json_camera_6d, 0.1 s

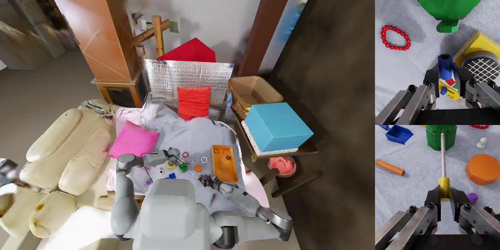R 104 476 1253, -57 7 82, 65 -57 50, 15. L -115 331 1369, -6 33 94, -63 72 -29, 20. Camera 1330, 2 -65 -76
{"right": {"position": [0.104, 0.476, 1.253], "rotation": [-0.499, -0.820, -0.280, 0.652, -0.568, 0.503], "gripper": 0.015}, "left": {"position": [-0.115, 0.331, 1.369], "rotation": [0.775, 0.609, -0.168, -0.630, 0.721, -0.290], "gripper": 0.020}}

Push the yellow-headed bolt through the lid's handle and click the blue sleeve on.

{"right": {"position": [0.098, 0.473, 1.256], "rotation": [-0.498, -0.820, -0.282, 0.652, -0.568, 0.503], "gripper": 0.000}, "left": {"position": [-0.115, 0.331, 1.369], "rotation": [0.775, 0.609, -0.168, -0.629, 0.721, -0.292], "gripper": 0.000}}
